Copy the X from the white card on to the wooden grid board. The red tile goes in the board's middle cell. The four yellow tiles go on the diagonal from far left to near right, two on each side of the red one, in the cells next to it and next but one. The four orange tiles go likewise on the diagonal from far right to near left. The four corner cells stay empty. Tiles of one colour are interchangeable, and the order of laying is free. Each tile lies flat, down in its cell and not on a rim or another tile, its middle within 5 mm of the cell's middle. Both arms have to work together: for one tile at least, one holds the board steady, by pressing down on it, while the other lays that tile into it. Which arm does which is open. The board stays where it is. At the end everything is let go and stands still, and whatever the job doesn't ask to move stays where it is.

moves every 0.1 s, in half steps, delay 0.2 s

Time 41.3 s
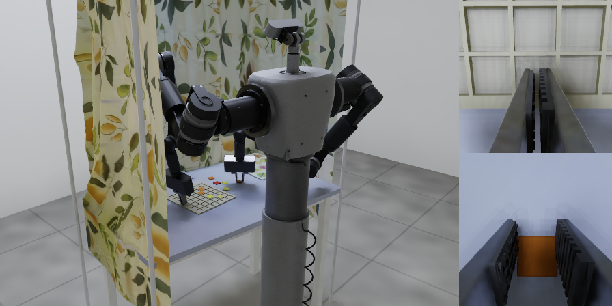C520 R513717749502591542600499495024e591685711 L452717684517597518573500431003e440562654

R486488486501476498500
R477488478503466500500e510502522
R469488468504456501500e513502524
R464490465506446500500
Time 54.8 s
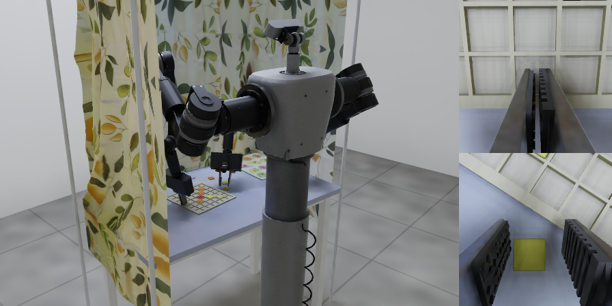C520 R495713722491591459402500520034e584669746 L452717684517597518573500431003e440562654

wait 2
R506512502
R510522503
R509522502
R504516501
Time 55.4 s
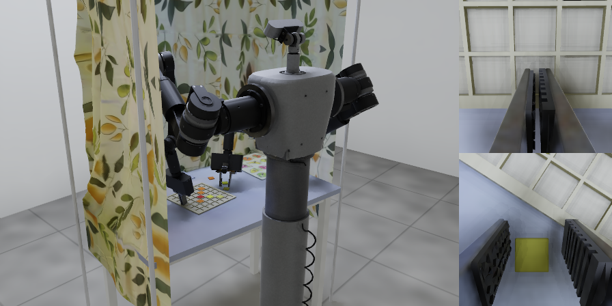C520 R496715722491590458402500520034e585669746 L452717684517597518573500431003e440562654

R502508501500498500495
R500504500500498500495
R498502499500500500490
R500502497500500500490
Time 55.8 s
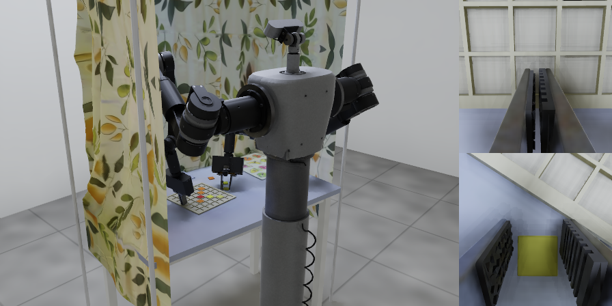C520 R497718722492590458402500519030e586670745 L452717684517597518573500431003e440562654

R500500500500500500491
R500500500500500500493
R500500500500500500495
R498484499500500500495
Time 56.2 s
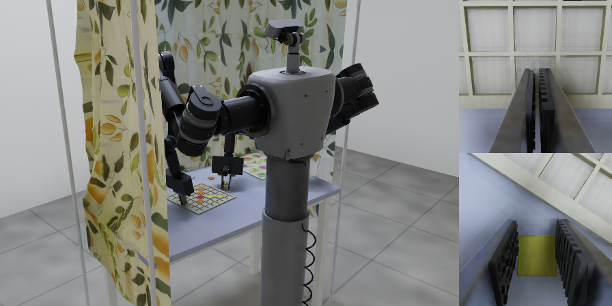C520 R496718722492590458402500520024e586670746 L452717684517597518573500431003e440562654

R497470497500500500505
R487470494499506502500
R478476492497510503500
R454480477495518506500
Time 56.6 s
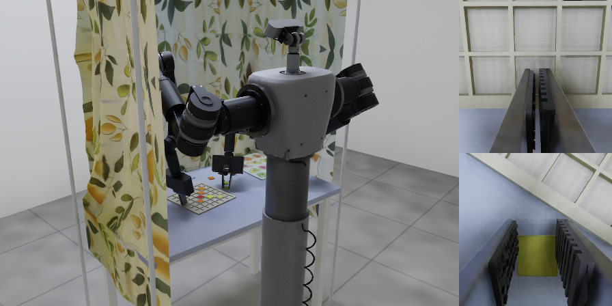C520 R496715722491590458402501521024e585670745 L452717684517597518573500431003e440562654

R433480464491528508500
R419482450489532509500e473512443
R408486445491534511500e468514433
R403488436490534512500
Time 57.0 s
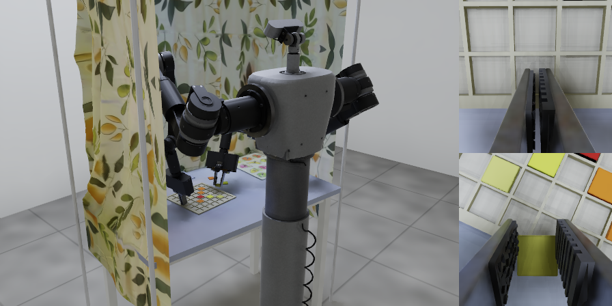C520 R483710716478588457408496540024e581670739 L452717684517597518573500431003e440562654

R403492436491534513500
R411498440492530512500
R420502445495524509500
R443508459496514505500
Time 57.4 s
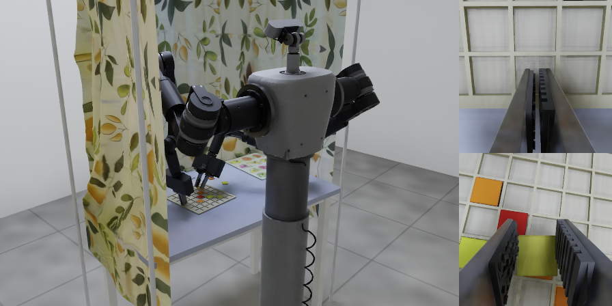C520 R462709705459582461423491563024e574671727 L452717684517597518573500431003e440562654

R465512470
R488514487
R508516499
R510514501
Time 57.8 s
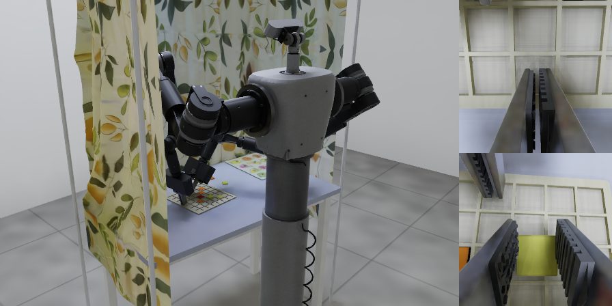C520 R453712699455580462428492569024e571671721 L452717684517597518573500431003e440562654

R509512502e514506517
R504506501e509502518
R503506505
hold
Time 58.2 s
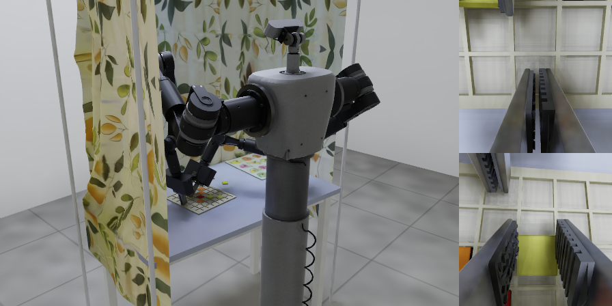C520 R455715698455581462427492568024e572672722 L452717684517597518573500431003e440562654

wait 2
R503504503502502501500
R506508502503502503500
R507508501
R507510501
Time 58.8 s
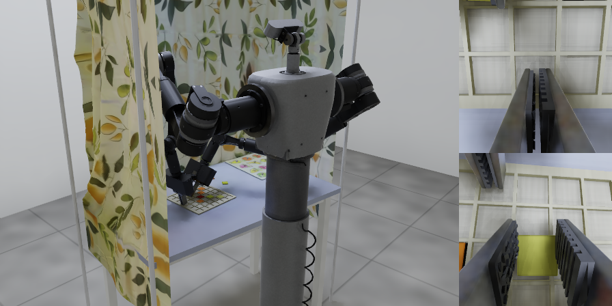C520 R455714699453580463428490569024e573672723 L452717684517597518573500431003e440562654

R507508501
R508504499e511502515
R506502500e508500515
R502502504
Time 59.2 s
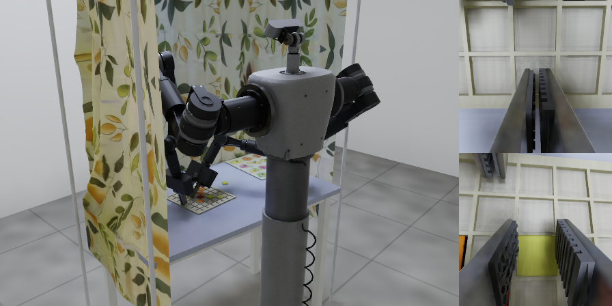C520 R456715699452580463429489569024e575673723 L452717684517597518573500431003e440562654

hold
hold
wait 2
R500500500500500500514
R500500500500500500510
